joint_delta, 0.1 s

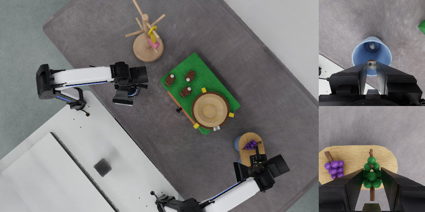R joints -13 105 98 -65 5 -161, 404 -416 165, 26 -16 -95, -55 -84 -1, 32. L joints -31 84 71 -77 -2 110, 218 182 132, -1 1 -100, 62 -78 -2, 16. Camera 176 -70 1286, 7 9 -99, 75 -66 0

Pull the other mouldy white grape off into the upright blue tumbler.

R496514513489505510496 L500500500499500500495
